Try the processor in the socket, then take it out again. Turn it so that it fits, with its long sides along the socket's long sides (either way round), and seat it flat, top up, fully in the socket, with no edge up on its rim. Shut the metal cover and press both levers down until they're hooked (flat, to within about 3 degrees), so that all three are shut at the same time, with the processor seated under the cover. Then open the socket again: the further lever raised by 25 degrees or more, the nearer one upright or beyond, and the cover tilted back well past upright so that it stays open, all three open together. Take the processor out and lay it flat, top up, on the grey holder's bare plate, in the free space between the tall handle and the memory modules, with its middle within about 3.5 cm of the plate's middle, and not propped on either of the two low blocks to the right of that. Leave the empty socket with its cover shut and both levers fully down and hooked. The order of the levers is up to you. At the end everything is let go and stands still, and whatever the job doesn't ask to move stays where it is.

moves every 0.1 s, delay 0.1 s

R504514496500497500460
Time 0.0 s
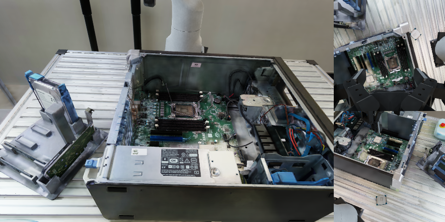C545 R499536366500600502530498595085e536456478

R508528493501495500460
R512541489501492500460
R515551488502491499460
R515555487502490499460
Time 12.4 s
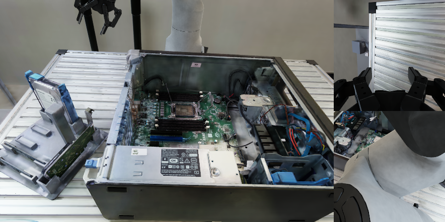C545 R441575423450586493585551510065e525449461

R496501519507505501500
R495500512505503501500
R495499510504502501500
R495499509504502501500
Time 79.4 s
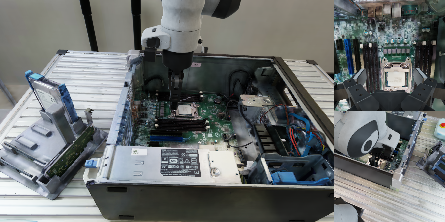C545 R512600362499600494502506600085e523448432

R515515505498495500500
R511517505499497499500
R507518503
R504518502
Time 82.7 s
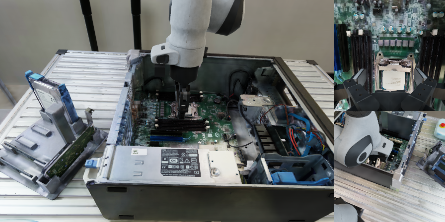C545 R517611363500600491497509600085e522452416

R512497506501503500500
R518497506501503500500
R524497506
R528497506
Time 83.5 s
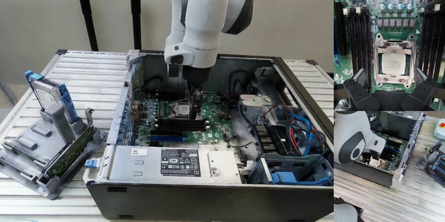C545 R526611364499600492497508600085e526452416

R502497498
R502497496
R501497495
R502497493
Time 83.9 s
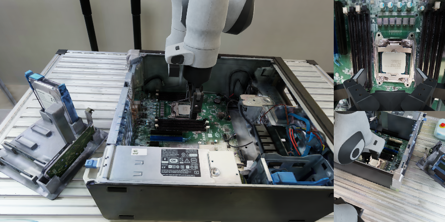C545 R526611364500600491498509600085e526452417

R502497493
R502497492
R501496492
R500494492
R499491492
R497488493
R495485493
R494482493
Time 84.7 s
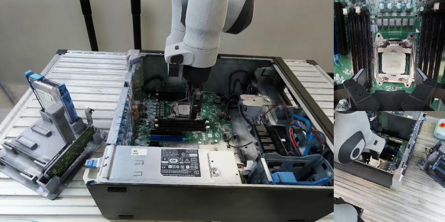C545 R526611364500600492498508600085e526452417

R492481493
R491480493
R490480493
R489480493
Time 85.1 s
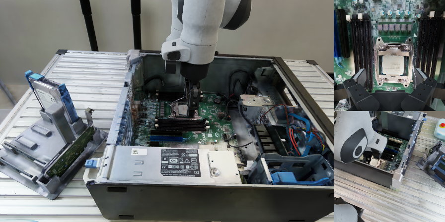C545 R524608364500600493498507600085e525450422

R488480493
R487481493
R486482493
R485483493e488496524
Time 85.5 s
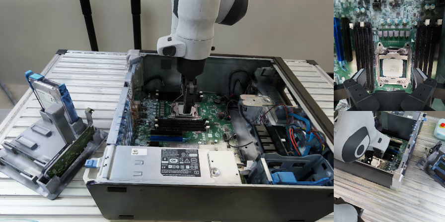C545 R521606364500600493500507600085e523449426

R484484493e488496522
R484485493
R486487493
R487488492
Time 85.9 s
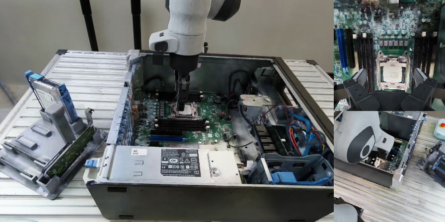C545 R516603364500600493500507600085e521448430

R487489492
R487490492
R485491492
R484493492
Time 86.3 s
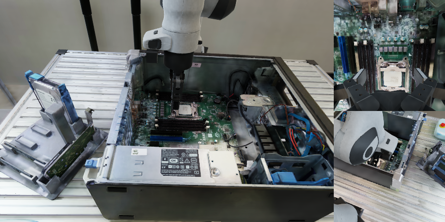C545 R513603364500600492501508600085e519448431

R484494492
R484495492
R488495492
R492495492
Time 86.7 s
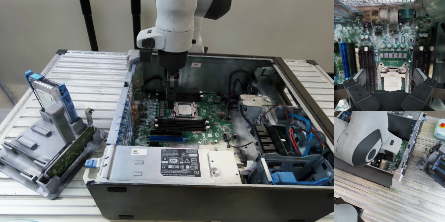C545 R509602364500600492500508600085e519448432

R495495495
R496495497
R496496500
R496496502
R497496505
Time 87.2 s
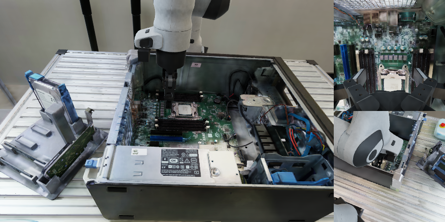C545 R508602364500600492501508600085e518448432

R497496507
R499496507
R500497507
R502497507
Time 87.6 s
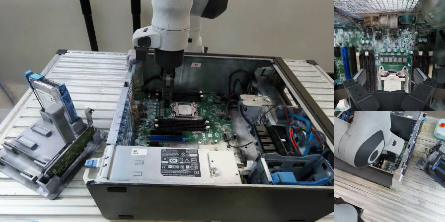C545 R507602365500600491500509600085e518448433

R502498507
R502498506
R502498506
R502498505
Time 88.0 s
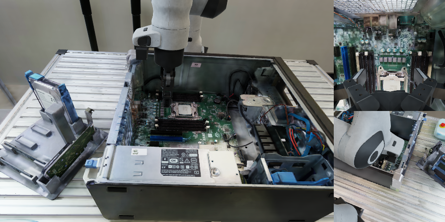C545 R507602365500600491499509600085e518448433

R502498504
R502499503
R501499501
R501500500
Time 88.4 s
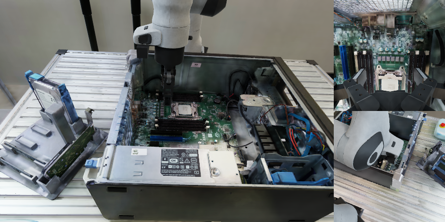C545 R507601366500600491500509600085e518448435

hold
hold
hold
R508500500502500501500
R517500500
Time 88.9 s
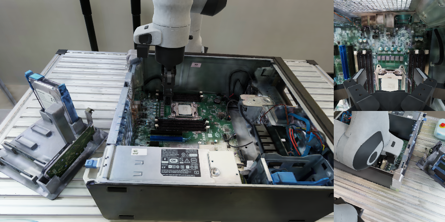C545 R508601366500600491500509600085e518448436

R524499500503500500500
R527498499
R521498496
R516498493501500500500
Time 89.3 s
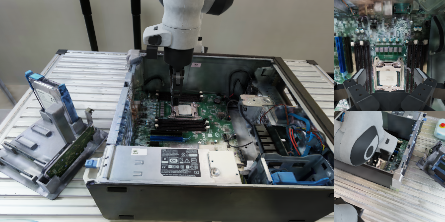C545 R514601367499600494500506600085e519448436

R510498490
R505499488
R498500488
R493501490
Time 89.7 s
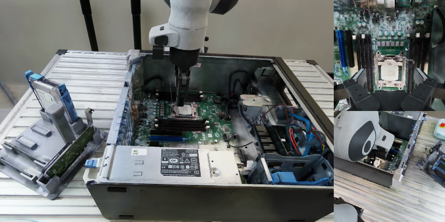C545 R516600365499600495500505600085e520448436

R488503492
R483504494
R483505495
R485506496
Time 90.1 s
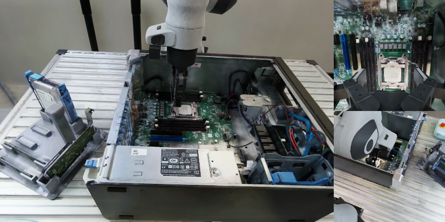C545 R514600364499600494501506600085e519448436

R494508496500497500500
R502510497499496500500
R509513496498495500500
R515516496496495500500
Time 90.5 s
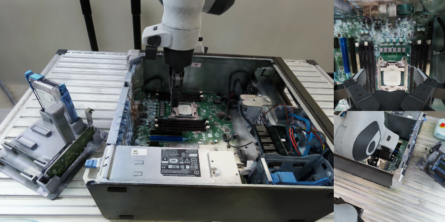C545 R513600365499600495501505600085e519448435

R514515496496495500500
R510518497497496500500
R505519497498497500500
R502519496498498500500
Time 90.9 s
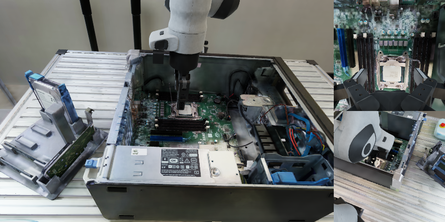C545 R517603364500600493498507600085e520448431

R499516496498498501500
R497515495498497502500
R496515494498497502500
R496515493498497502500
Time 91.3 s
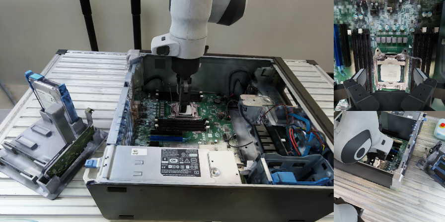C545 R518606365502600494499506600085e522449426

R494516493498497503500
R492515493498498503500
R490513494498498503500
R490510494498498503500
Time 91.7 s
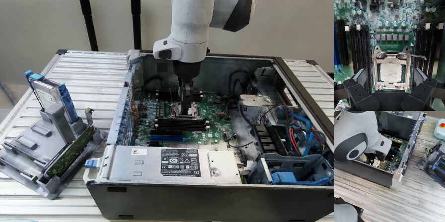C545 R520609365502600493498507600085e525450422

R491508494498498502500
R492506494498498502500
R492505494498498502500
R493505495499498502500
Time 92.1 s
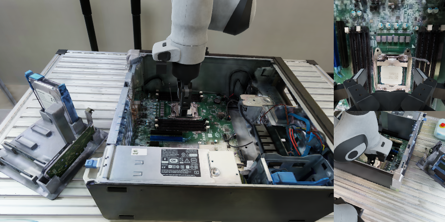C545 R519610364501600492498508600085e525451419

R496505497
R498503499
hold
hold
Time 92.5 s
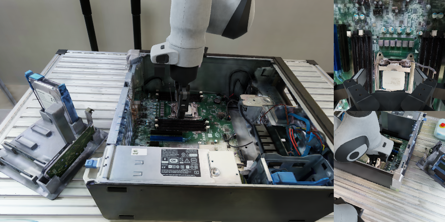C545 R517611363500600492496508600085e525452416

R501498500
R501498500
R501498500
R501498500
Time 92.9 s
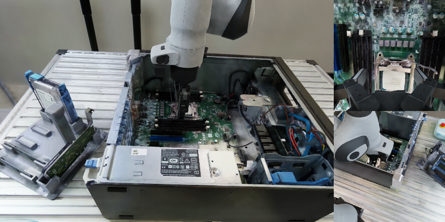C545 R517611363500600492496508600085e525452416

R500498501
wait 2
R501498501
R501501500
R501503500
R501506500
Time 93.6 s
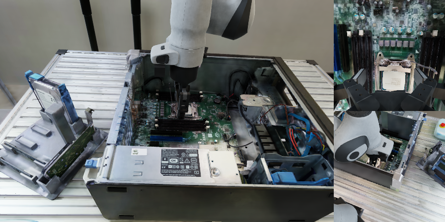C545 R517611363500600492497508600085e525452416

R499508500
R498510500
R498511500
R498510500
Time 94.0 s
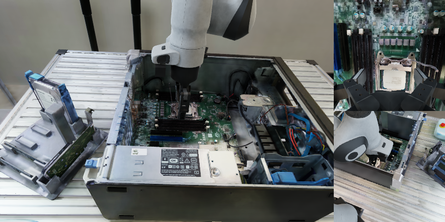C545 R518612363500600491497509600085e525452415

R499509499
R499507495
R499506492
R499506490
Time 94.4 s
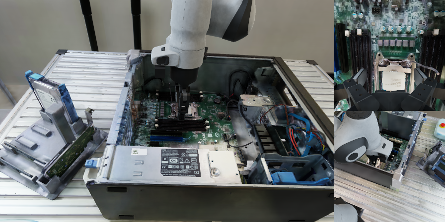C545 R518612363500600491497509600085e525453414

R499506489
R500506488
R500506486
R500505486
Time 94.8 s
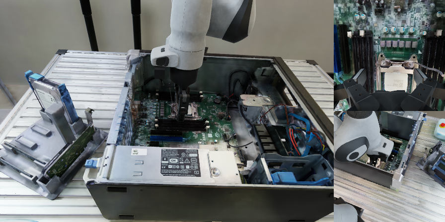C545 R517613362499600491497509600085e525453413

R500505486
R500504486
R500504486
R500504486
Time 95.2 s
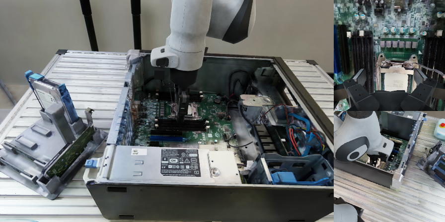C545 R517613362499600492497508600085e525453413

R500504486
R501503486
R501502486
R501502486
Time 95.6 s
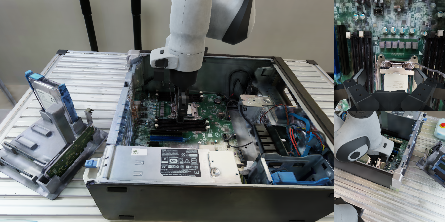C545 R517613362499600492498508600085e525454412

R501501486
R501501486
R501501486
R501501486
R501500486
R501499486
R501498486
R501497486
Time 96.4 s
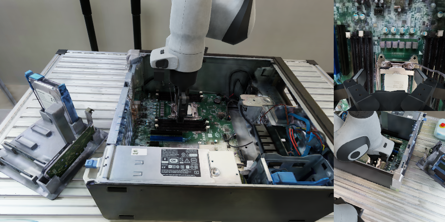C545 R517613362499600493497507600085e525454412

R501495486
R501492486
R502488486
R503484486
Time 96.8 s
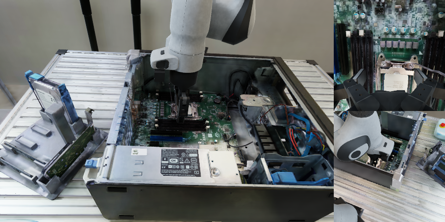C545 R517614362499600494496506600085e526454412

R504480486497501499500
R506476487496501499500
R509473487496501499500
R511471487496501499500
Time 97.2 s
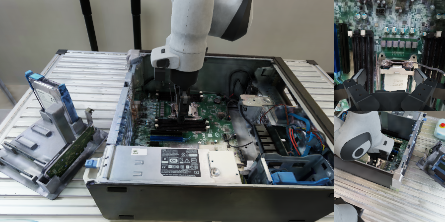C545 R517612362499600495495505600085e526452415

R514470488496502499500
R517471488495502498500
R519472488495502498500
R522474488496502498500
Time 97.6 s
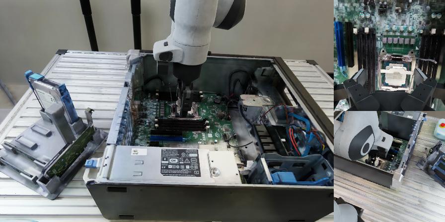C545 R519607362499600495495505600085e523450422

R523476489496501499500
R525478489496501499500
R526480489496501500500
R527482489496501500500
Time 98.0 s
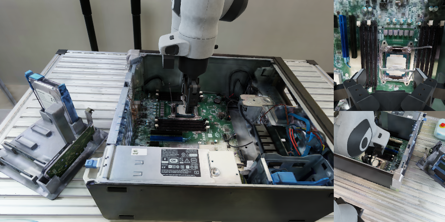C545 R523603362500600495496505600085e522449429

R526485489496501500500
R525487489496501500500
R524490489497501500500
R525492489497501500500
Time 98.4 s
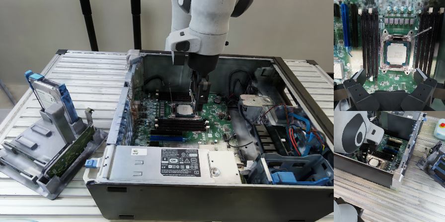C545 R529601362500600494496506600085e522448432

R525494489497501500500
R524497489497501500500
R522499490497501500500
R521502490
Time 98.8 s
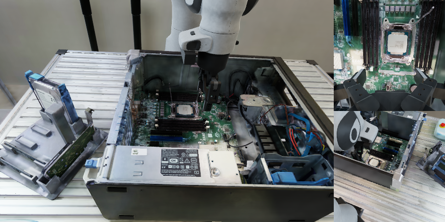C545 R535601362500600493495507600085e523448432

R515502490
R511502490
R507501490
R505501494
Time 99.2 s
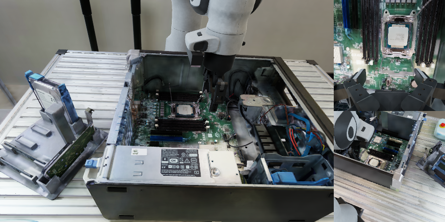C545 R538601362500600493495507600085e525448431

R504501498
R504501500
R504501503
R503501506
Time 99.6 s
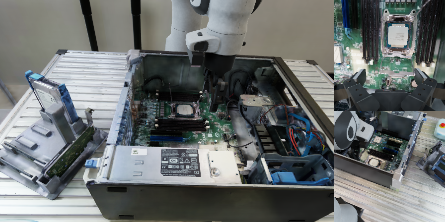C545 R538601362500600493496507600085e525448431

R503501509
R502501510
R501501510
R500501510
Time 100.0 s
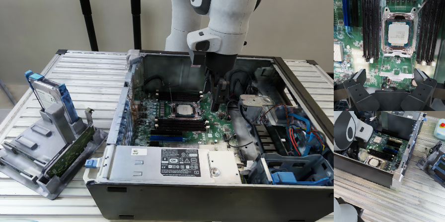C545 R539601362500600492495508600085e525448431

R499501510
R499501509
R499501509
R500500506
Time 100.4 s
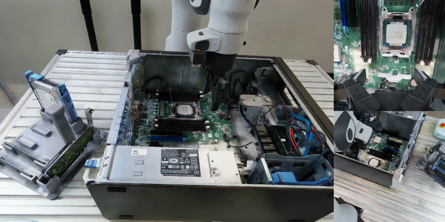C545 R539601363500600491496508600085e525448431

R500499503
hold
hold
hold
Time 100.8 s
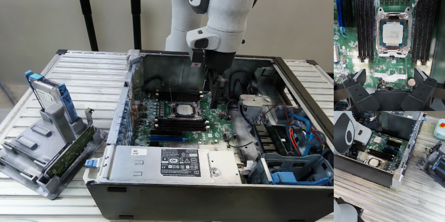C545 R539601365500600491497509600085e524448433

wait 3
R488500500503500500500
R475500501505500500500
R465500501507500500460
R460499501508499500460
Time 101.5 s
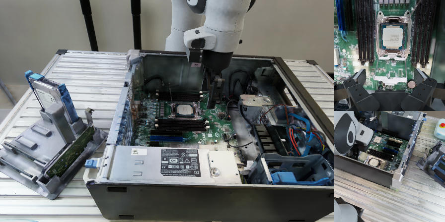C545 R536601365500600492498508600083e524448433

R462498498509499500460
R466497497509499500464
R470497495509500499473
R472497494509500499482
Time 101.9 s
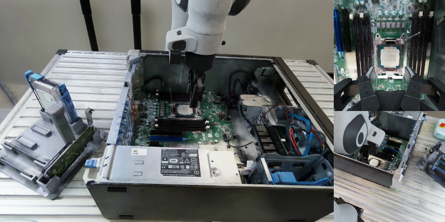C545 R525601365499600499499501600049e521448433

R473499493509500499491
R472501493509500499500
R472505493509500501500
R471508494509499503500
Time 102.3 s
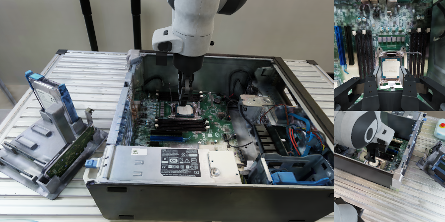C545 R518600364500600505501495600035e520448433

R472512494508499505500
R473514495507498507500
R476514496507498506500
R480514496506499506500
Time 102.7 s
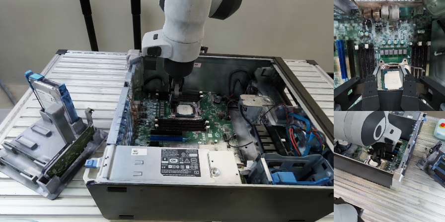C545 R511602362496600509501491600035e520449428

R483513496505500505500
R485512496505500505500
R487510496504500504500
R490511497503500503500
